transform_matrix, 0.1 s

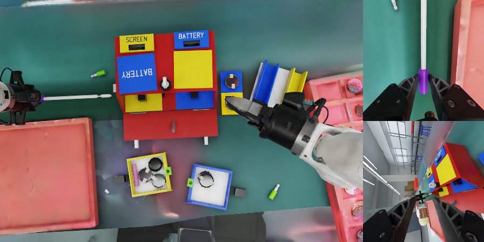R 396 -76 245, 48 84 -26, -13 -23 -96, 38. L 446 489 44, 12 -1 -99, -99 -5 -12, 20. Camera 301 -1 868, 9 5 -99, 0 -100 -5
right matrix: 0.866 -0.130 0.482 0.396 -0.499 -0.228 0.836 -0.076 0.002 -0.965 -0.263 0.245; gripper: 0.038
left matrix: 0.047 -0.992 0.118 0.446 -0.999 -0.048 -0.007 0.489 0.012 -0.117 -0.993 0.044; gripper: 0.020

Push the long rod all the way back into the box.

right matrix: 0.866 -0.130 0.482 0.396 -0.500 -0.229 0.835 -0.076 0.002 -0.965 -0.263 0.245
left matrix: 0.046 -0.980 0.192 0.456 -0.998 -0.051 -0.022 0.489 0.032 -0.190 -0.981 0.060; gripper: 0.005
